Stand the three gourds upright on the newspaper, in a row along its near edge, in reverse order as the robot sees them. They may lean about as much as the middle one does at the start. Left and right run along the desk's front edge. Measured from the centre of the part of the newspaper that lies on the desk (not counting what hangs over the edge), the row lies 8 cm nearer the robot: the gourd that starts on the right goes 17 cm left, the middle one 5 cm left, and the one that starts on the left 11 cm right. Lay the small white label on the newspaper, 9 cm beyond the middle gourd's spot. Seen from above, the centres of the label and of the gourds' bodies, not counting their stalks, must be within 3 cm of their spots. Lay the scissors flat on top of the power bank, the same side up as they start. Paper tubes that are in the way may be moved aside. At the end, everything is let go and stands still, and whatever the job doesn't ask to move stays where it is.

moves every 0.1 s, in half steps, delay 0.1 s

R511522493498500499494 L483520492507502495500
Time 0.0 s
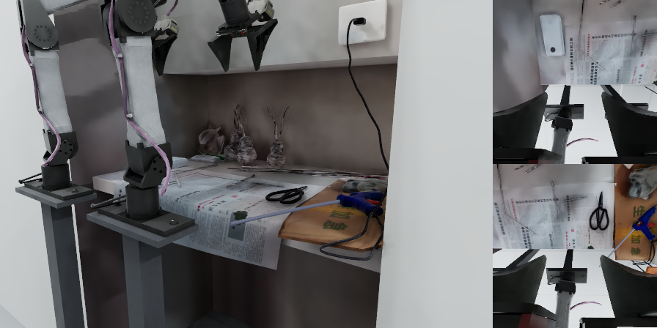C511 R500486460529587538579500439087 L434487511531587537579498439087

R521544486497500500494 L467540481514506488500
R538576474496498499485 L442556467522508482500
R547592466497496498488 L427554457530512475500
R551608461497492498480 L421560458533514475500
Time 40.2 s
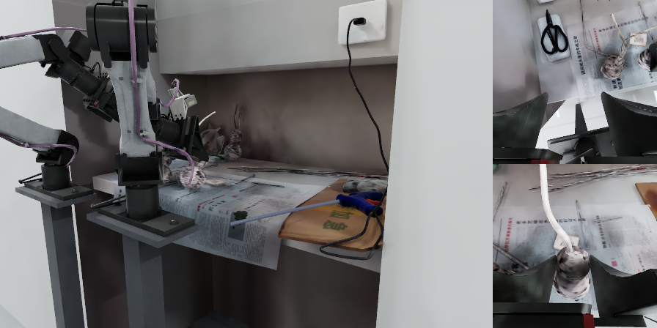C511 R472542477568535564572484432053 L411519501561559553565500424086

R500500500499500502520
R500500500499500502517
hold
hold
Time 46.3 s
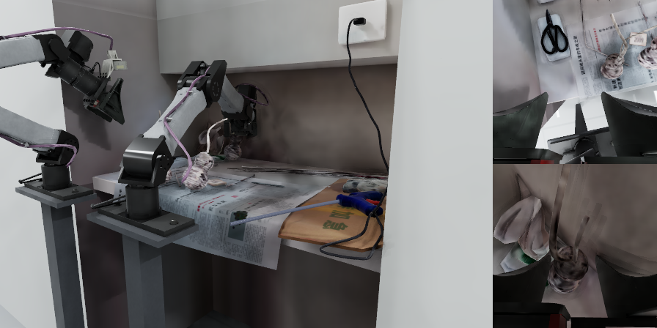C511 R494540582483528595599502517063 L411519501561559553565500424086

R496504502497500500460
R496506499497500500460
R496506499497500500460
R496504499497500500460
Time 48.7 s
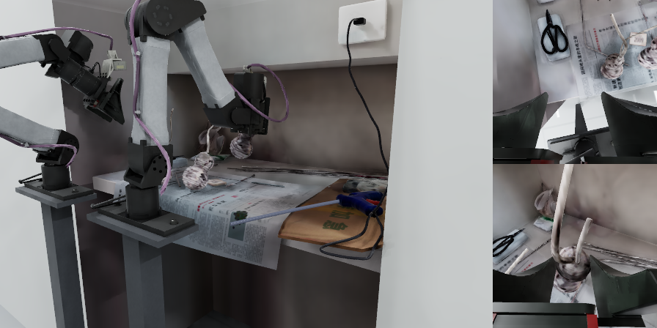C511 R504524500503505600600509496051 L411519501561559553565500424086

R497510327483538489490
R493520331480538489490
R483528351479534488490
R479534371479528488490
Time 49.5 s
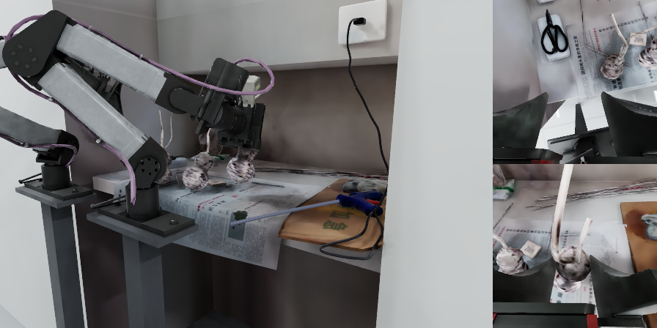C511 R504531454544527586588506453051 L411519501561559553565500424086

R483548479497498495490
R481548485
R482536494
R481524498501494498490
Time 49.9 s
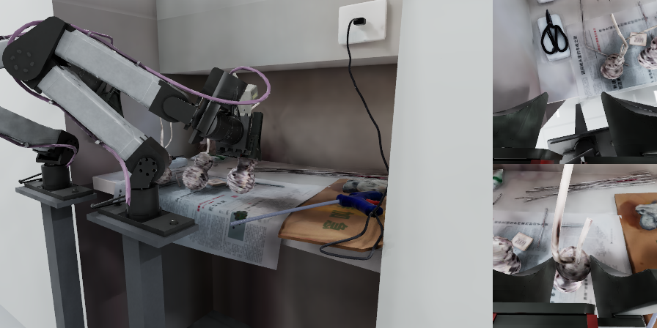C511 R504536450547528584587502450051 L411519501561559553565500424086

R484516500501494498490
R484514500501494498490
R484514500
R484512500
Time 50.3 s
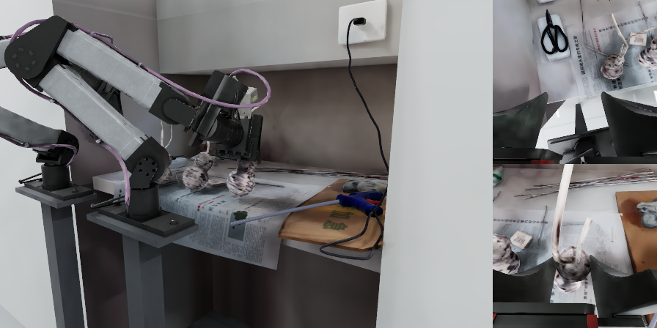C511 R504537450547529584587502451051 L411519501561559553565500424086

R487508500
R492504501
R496500502
hold
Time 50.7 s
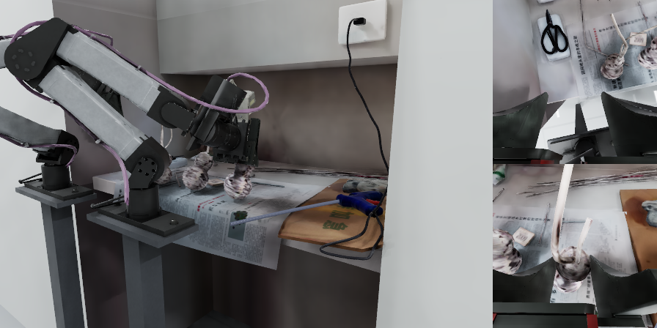C511 R502538450545528585588502453051 L411519501561559553565500424086

hold
hold
hold
R500500500500500500520
R500500500500500500520
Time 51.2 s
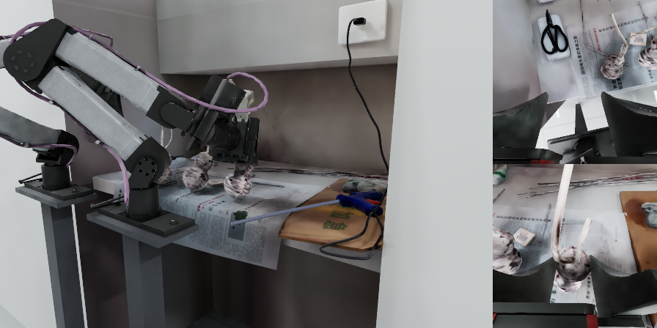C511 R502538450545528585588502453051 L411519501561559553565500424086

R500502500500500500517
hold
hold
hold
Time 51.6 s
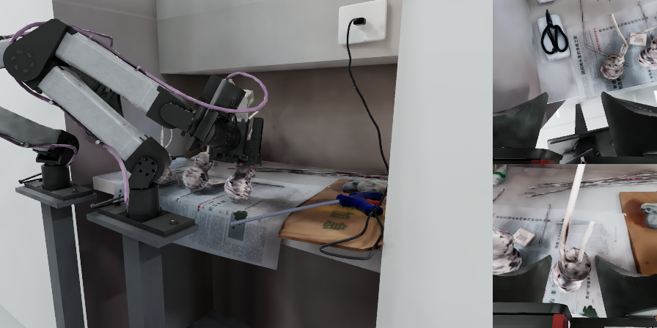C511 R502538450545527585588501453069 L411519501561559553565500424086

hold
R494490488504500498500
R489480478508500496500
R484462472515498491500
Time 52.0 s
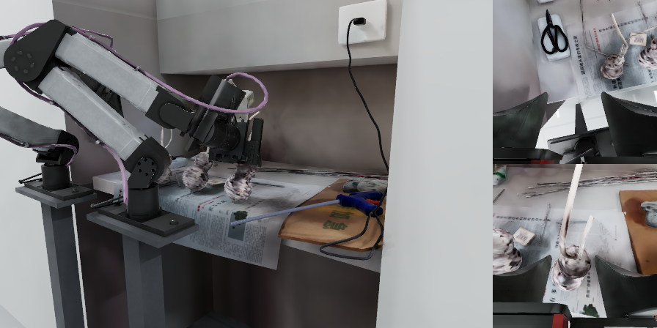C511 R502538449546527585588503452069 L411519501561559553565500424086

R481448472520492485500
R481448479520490485500
R483446489518486484500
R490454500512488484500
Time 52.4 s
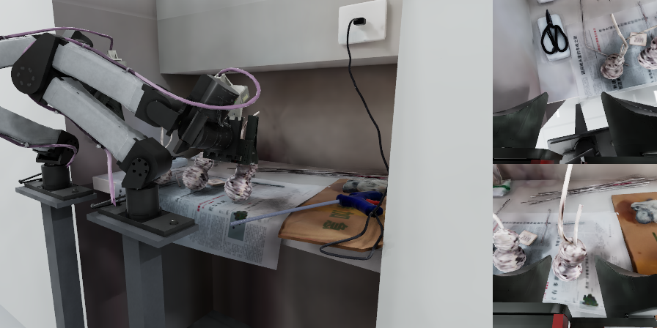C511 R499534443548518586586505450069 L411519501561559553565500424086

R496462502507490488500
R500470503503494490500
R502478501502496494500
R503480500499498494500
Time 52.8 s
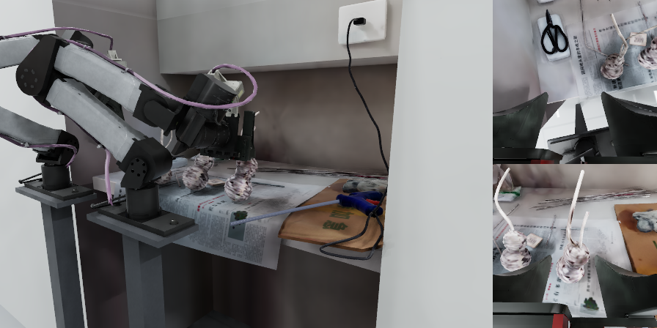C511 R498531443545513588589504454069 L411519501561559553565500424086

R504482498
R507482498
R507482498498500493500
R504490498
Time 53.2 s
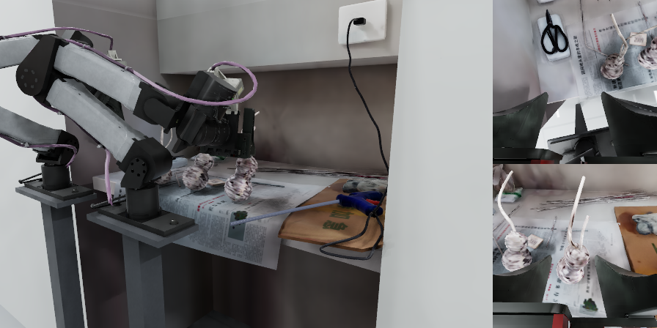C511 R498530444545512589589503455069 L411519501561559553565500424086

R503494500
hold
hold
hold
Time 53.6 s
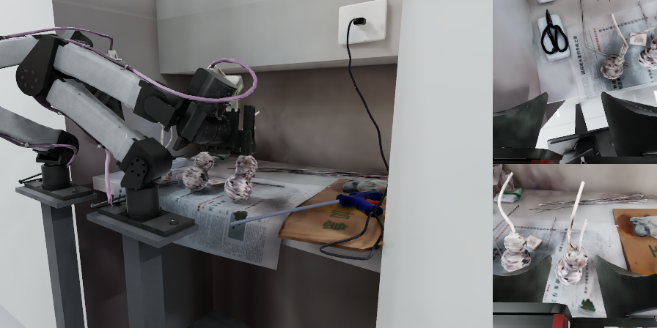C511 R498529443545512589589501455069 L411519501561559553565500424086

R496478502493508505500
R491454505487516510500
R487426510473526514500
R484416513465536521500
R481438518461540523500
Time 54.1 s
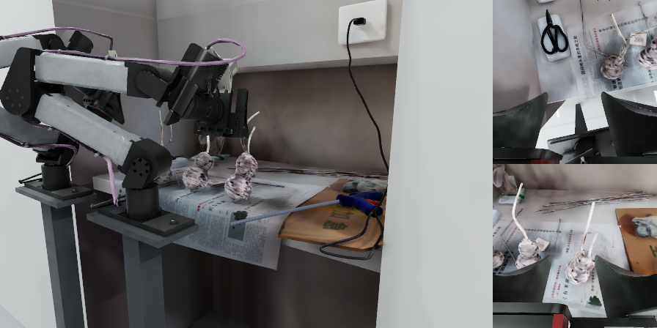C511 R493519447545521587588503453069 L411519501561559553565500424086

R482464516461544523500
R482518519466542524500
R485548522471542520500
R474584526475540519500
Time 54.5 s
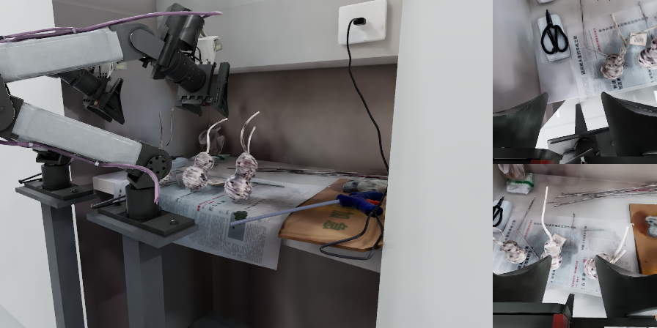C511 R481511457541539582589501455069 L411519501561559553565500424086

R462606531476540514500
R458626515483548509500
R460630496486558502500
R486608492497566495500
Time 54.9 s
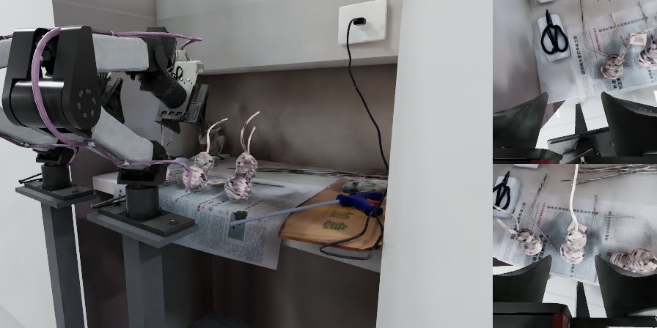C511 R466525465535553577590503457069 L411519501561559553565500424086

R510584500505570491500
R535556507510564490500
R543538511510550490500
R540522501510534490500
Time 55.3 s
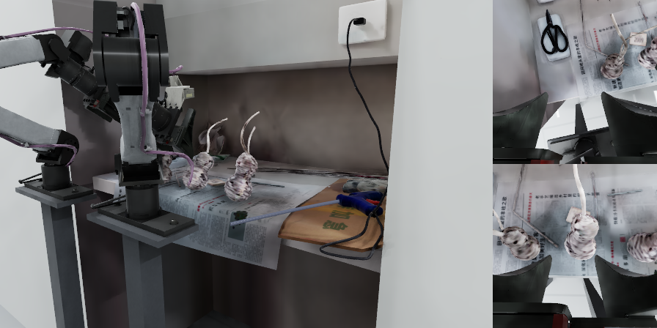C511 R462537469552554566578501438069 L411519501561559553565500424086

R530520488503522490500
R525520481497516490500
R522520482496514492500
R521520483496512492500
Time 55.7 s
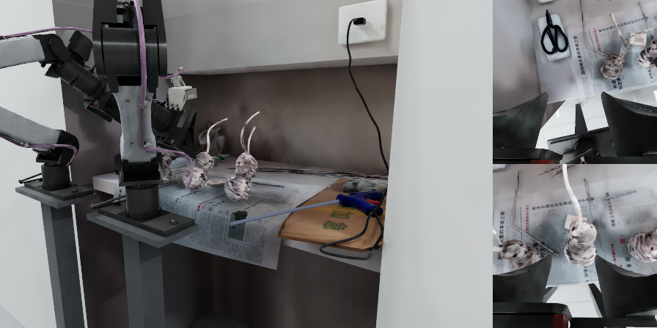C511 R464537470557551564573504432069 L411519501561559553565500424086

R521518483496510492500
R517516485496508492500
R510510490498506496500
R505504497
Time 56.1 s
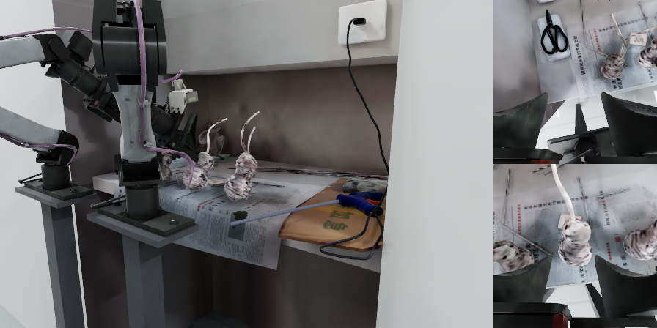C511 R465539469561551561571501430069 L411519501561559553565500424086

hold
hold
hold
hold
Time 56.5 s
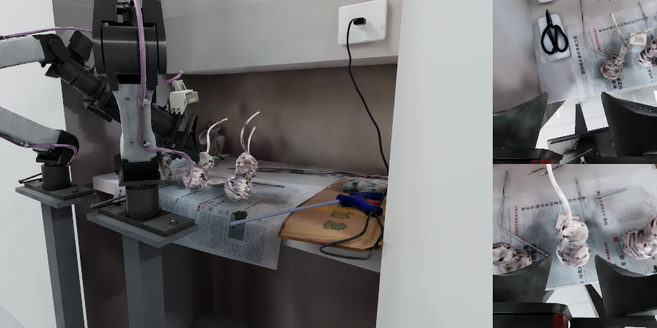C511 R466540468562550561570500429069 L411519501561559553565500424086

hold
R513510513
R527520527
R535526536494494498500
R534532537487488497500
R525528533486484499500
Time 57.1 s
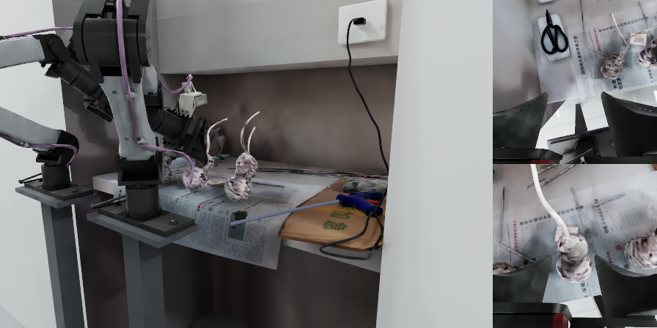C511 R472541474565547559565505424069 L411519501561559553565500424086

R516524528486484499500
R502516517489484501500
R493506512493486499500
R490500510497488500460
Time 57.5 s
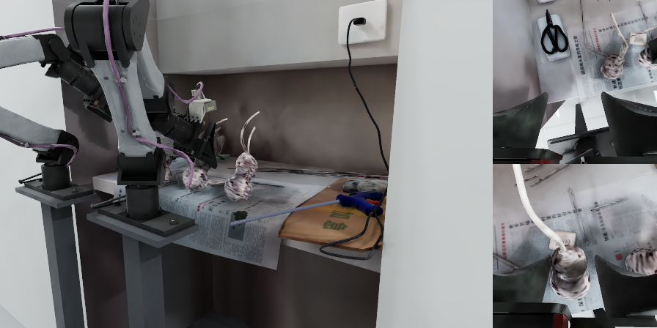C511 R477545477565550557566500425069 L411519501561559553565500424086

R491498508499490502460
R491498508499490502460
R491498508499490502460
R492498507499492502460
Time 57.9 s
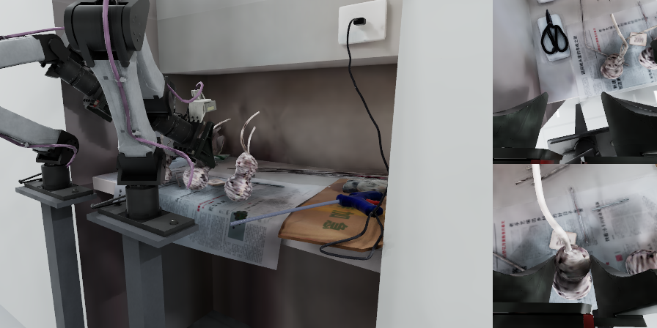C511 R476545477564550558568499427053 L411519501561559553565500424086

R492498507500494503490
R495498506
R496498505
R498498503
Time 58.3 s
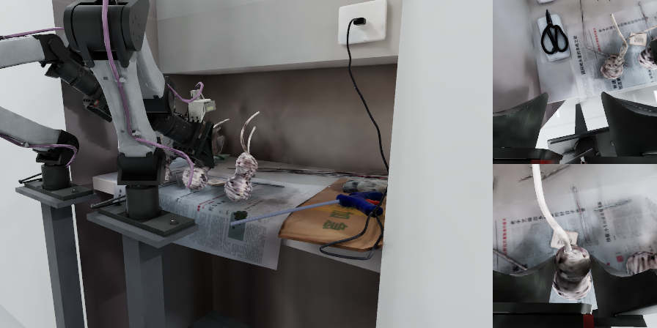C511 R476545477562551559570498428053 L411519501561559553565500424086

R498496503
R500496503
hold
hold
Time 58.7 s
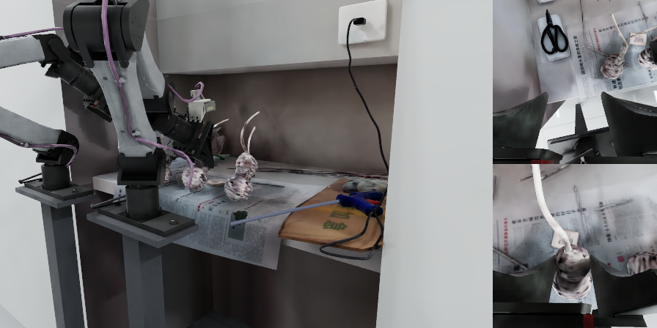C511 R476545477562551560570499429053 L411519501561559553565500424086

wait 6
R499496502
hold
hold
hold
R499484502507500498490
R499470502512502494490
R485470493508502496490
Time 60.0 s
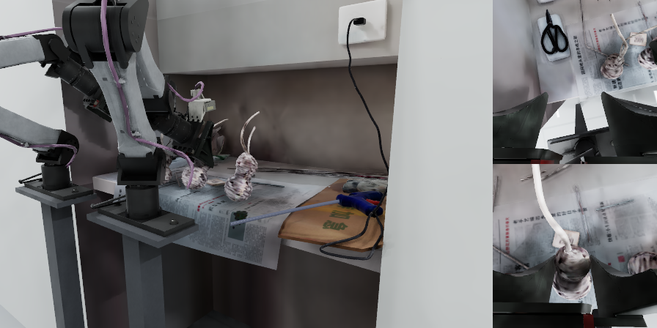C511 R475544478561551561571500429053 L411519501561559553565500424086

R472480483500502497490
R474492484498506499490
R483496492501510498490
R497506495504510498490
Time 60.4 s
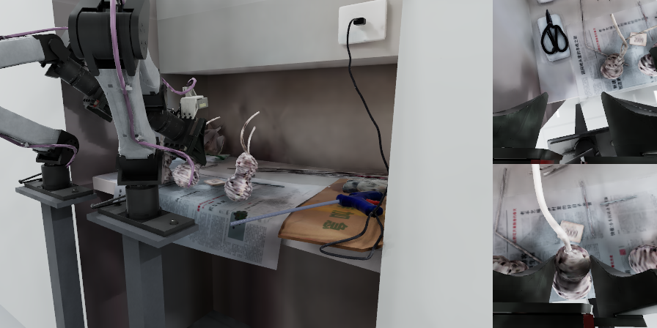C511 R470543475558553562573499432053 L411519501561559553565500424086

R504514498504510495490
R508512496504508495490
R509516489498508493490
R510516485497506495490
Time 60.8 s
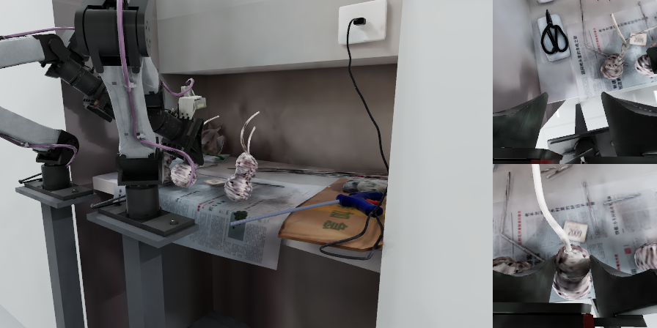C511 R469543477559552562572502430053 L411519501561559553565500424086

R510516485497506495490
R510514485497506495490
R510514485497506495490
R508514486497504495490
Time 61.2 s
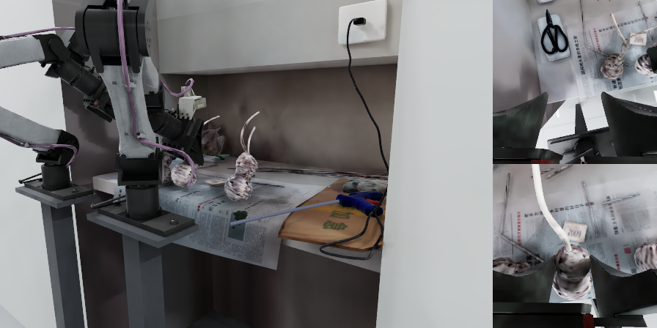C511 R469543476560551562571502430053 L411519501561559553565500424086

R506512489497502495490
R504506495
hold
hold
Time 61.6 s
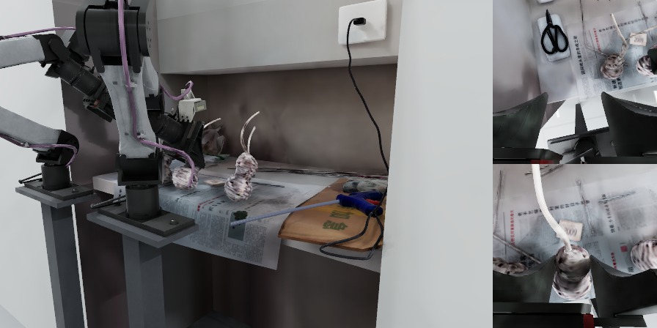C511 R470545475562551560570500428053 L411519501561559553565500424086

hold
hold
R500502500500500500520
R500502500500500500520
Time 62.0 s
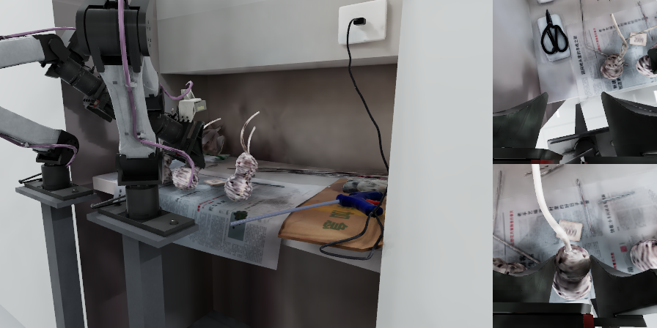C511 R470545475562551560570499428053 L411519501561559553565500424086

R500500500500500500517
hold
hold
hold
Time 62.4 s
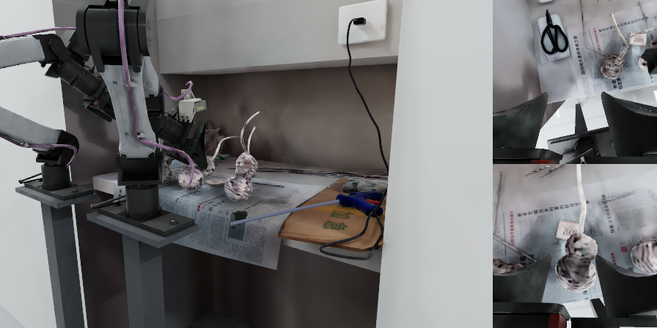C511 R470545475562550560570500428071 L411519501561559553565500424086

hold
R491486493
R482472484499498502500
R475442483
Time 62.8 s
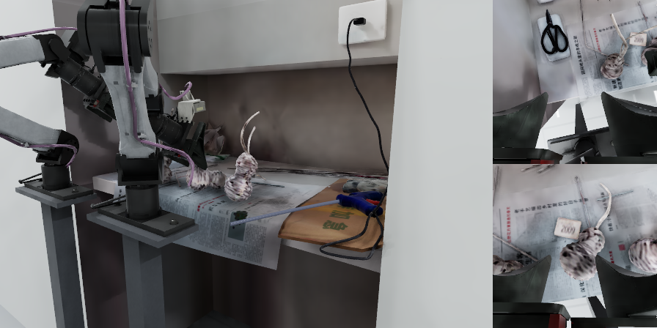C511 R469546472562553558571495429071 L411519501561559553565500424086

R472412496515500504500
R476404511521502506500
R483418512521504506500
R490442513516504505500
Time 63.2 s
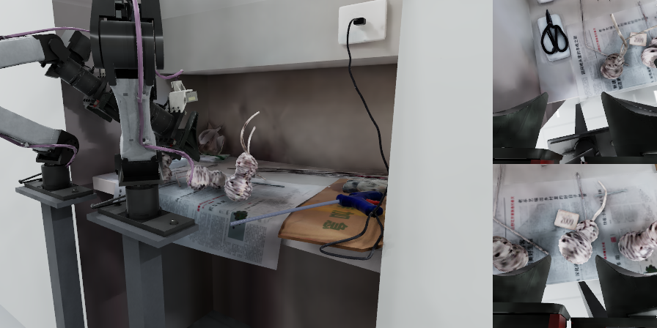C511 R465539468560554559573493432071 L411519501561559553565500424086

R494460513515504504500
R497466513512504504500
R497470513512504504500
R497470513512504504500
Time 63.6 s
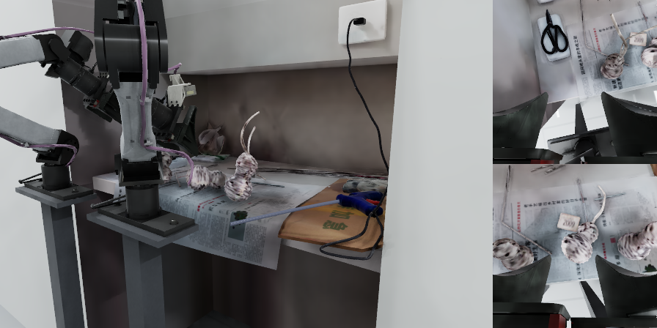C511 R465536468560553560573495432071 L411519501561559553565500424086

R497470513512504504500
R497476510508502503500
R498486506
R499494502
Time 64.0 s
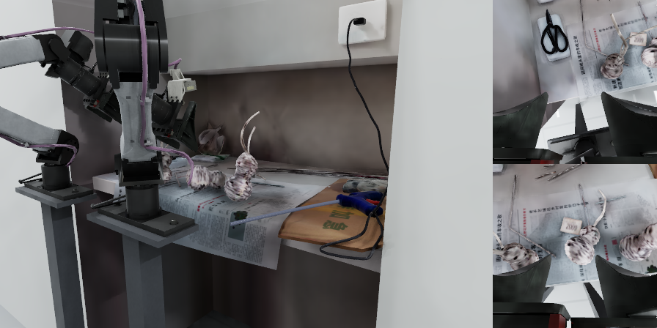C511 R465533470560551562572499431071 L411519501561559553565500424086

hold
hold
hold
R509500502494506511500
R516502502491512521500
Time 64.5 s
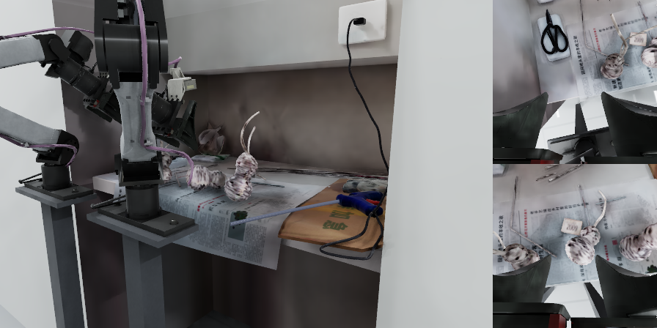C511 R465532470560551561572499430071 L411519501561559553565500424086

R527508508482520539505
R530518511475524554505
R533524516472528567500
R529530521473528576500
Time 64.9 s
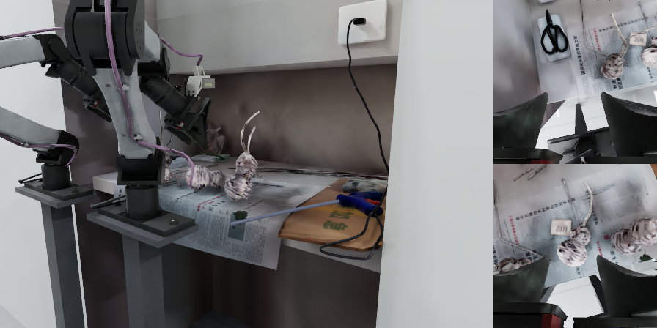C511 R473531470560567544558501419075 L411519501561559553565500424086

R519530521473528579500
R509528520476528578500
R504534524484526572500
R503544522487526564500
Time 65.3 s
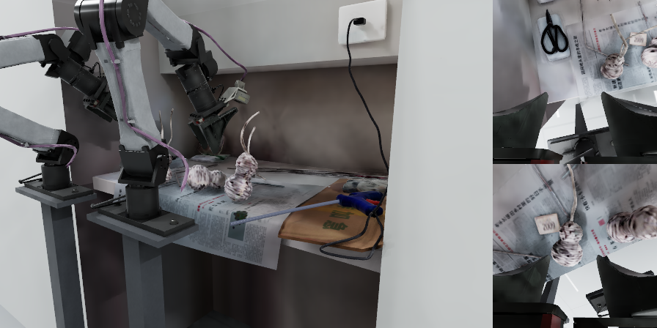C511 R481536471538591516538501408075 L411519501561559553565500424086

R499548517493518548500
R497548513498512534500
R494530511504506521500
R493516509504502514500
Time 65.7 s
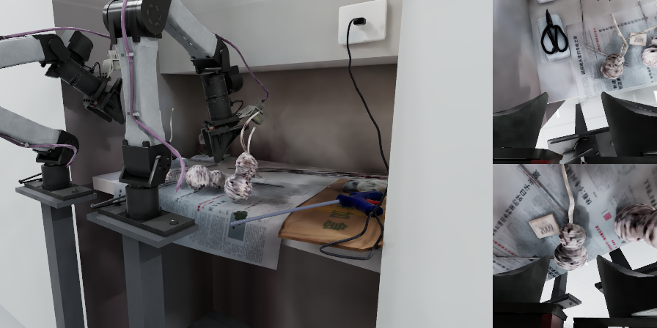C511 R483543472519598507528501404075 L411519501561559553565500424086

R490510503503502510500
R493510502503502510500
R493510502501502508500
R493510502501500508500
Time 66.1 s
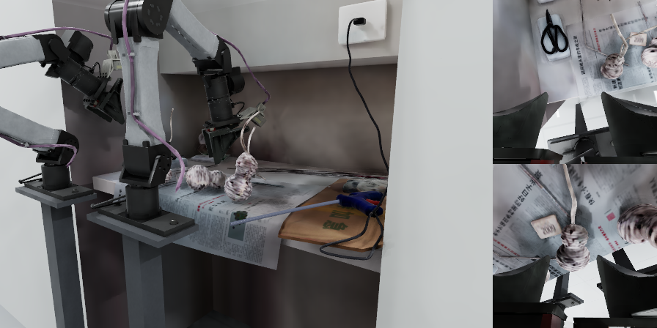C511 R483543473517598508527503404075 L411519501561559553565500424086

R494510501501500506500
R496506499
R498506496
R497506495
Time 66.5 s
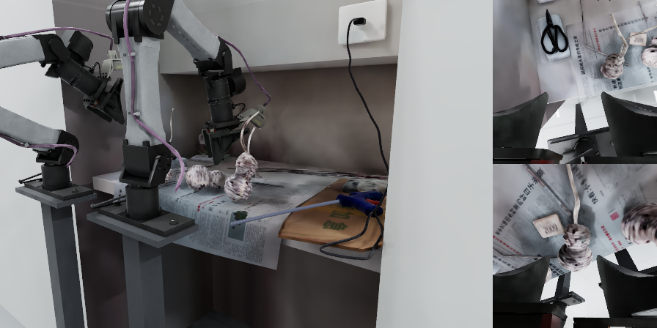C511 R482543474515598509526505404075 L411519501561559553565500424086

R498506493
R497506495
R498506493
R498506493
R498504496
hold
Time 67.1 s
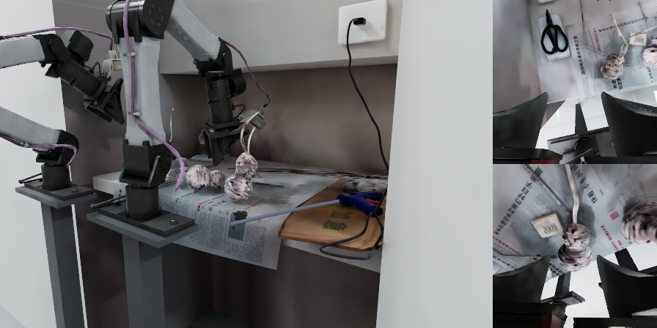C511 R482544473514599509526505404075 L411519501561559553565500424086

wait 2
R501516498
R503530500
R504544498
R507550498
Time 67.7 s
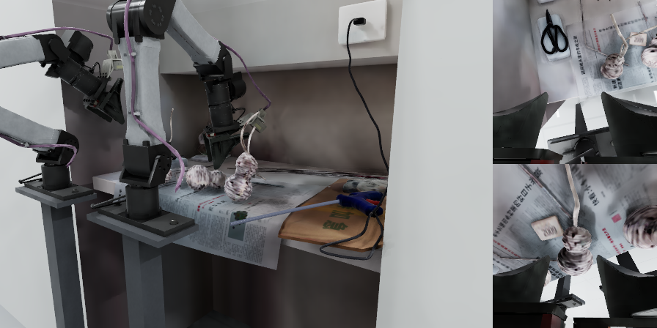C511 R482547474515598510526505404075 L411519501561559553565500424086

R508552496
R507550495
R504540495
R504530495
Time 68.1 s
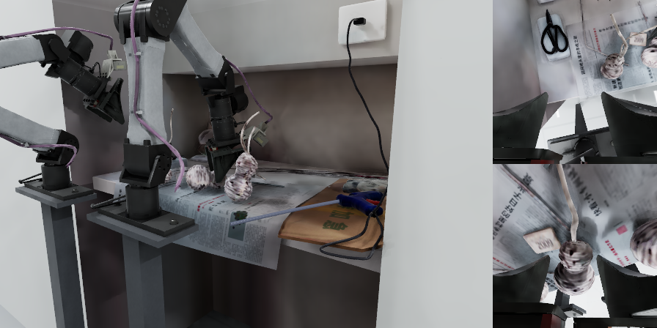C511 R484556474515599509525505403075 L411519501561559553565500424086

R502516497
R502506497
R501502498500498500460
R501500498500498500460
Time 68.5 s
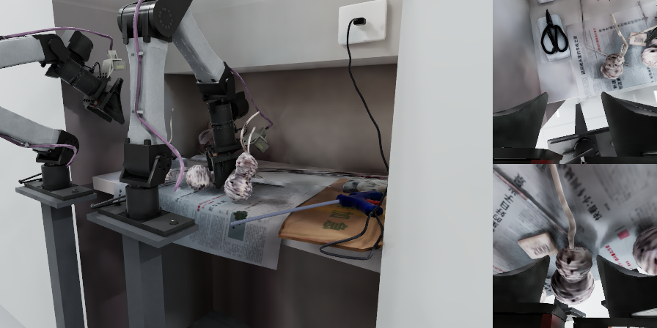C511 R484559474514599508525505403067 L411519501561559553565500424086

R501500498500498500460
R501500498500498500460
R501500498500498500460
R501500498500498500460
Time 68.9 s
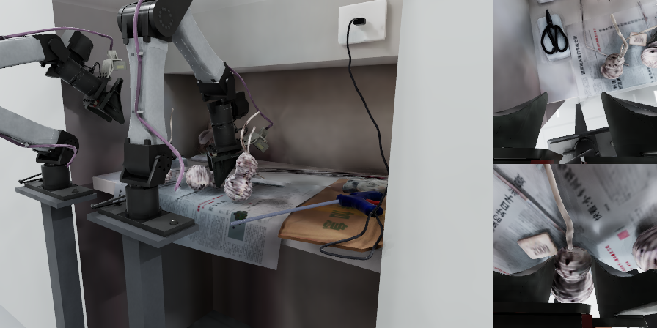C511 R484559474514599509526505403054 L411519501561559553565500424086

hold
hold
hold
hold
